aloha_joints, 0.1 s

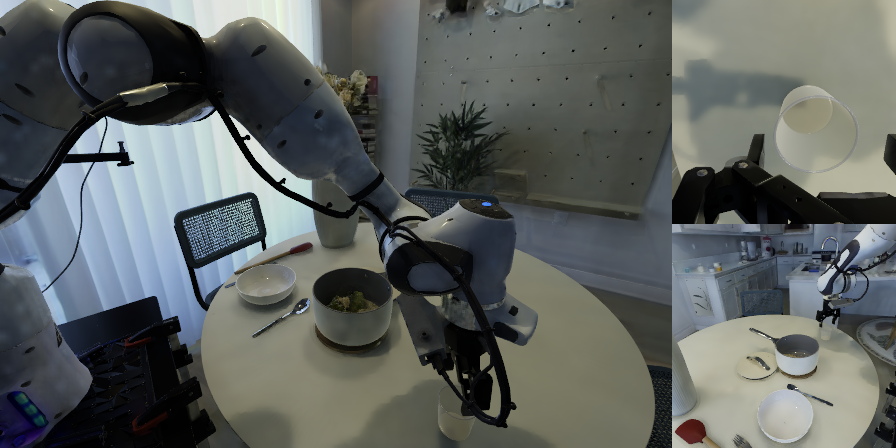R joints -27 50 -6 -91 7 141 -4, 589 -364 89, 0 0 -100, 53 85 0, 83. Camera 188 -584 584, 52 76 -39, 82 -57 -2
[-0.466, 0.865, -0.100, -1.589, 0.120, 2.464, -0.076, 1.00]

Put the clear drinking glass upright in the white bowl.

[-0.479, 0.917, -0.093, -1.529, 0.127, 2.448, -0.082, 1.00]
